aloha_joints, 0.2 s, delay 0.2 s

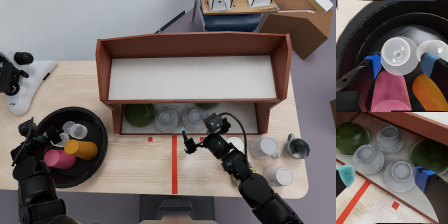R joints 1 35 -30 106 26 2 -20, 305 -61 173, 70 43 -57, 50 -86 -3, 87. L joints -27 -50 9 32 -50 -17 37, 276 500 98, 37 21 -91, 48 -88 -1, 53. Camera 150 -3 850, 28 5 -96, 0 -100 -6
[-0.474, -0.871, 0.156, 0.562, -0.870, -0.289, 0.653, 0.57, 0.014, 0.602, -0.523, 1.842, 0.460, 0.029, -0.346, 0.94]

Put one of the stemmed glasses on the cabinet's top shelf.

[-0.428, -0.900, 0.129, 0.659, -0.901, -0.243, 0.704, 0.13, -0.134, 0.829, -0.338, 1.977, 0.624, 0.082, -0.316, 0.95]
